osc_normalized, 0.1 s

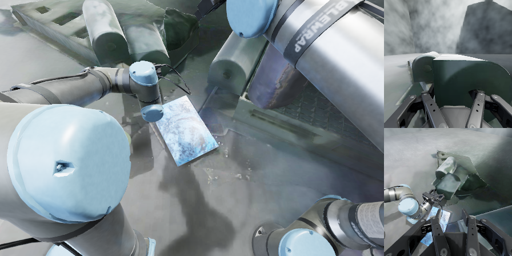R 581 -51 489, 44 49 -75, 74 -67 0, 58. L 705 201 208, 96 25 -11, 26 -97 0, 82. Camera 72 2 745, 49 -3 -87, -2 -100 2

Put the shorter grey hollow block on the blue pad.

[0.000, 0.000, 0.000, 0.000, 0.000, 0.000, -0.33, -0.002, 0.014, 0.001, 0.002, 0.002, -0.026, -0.87]
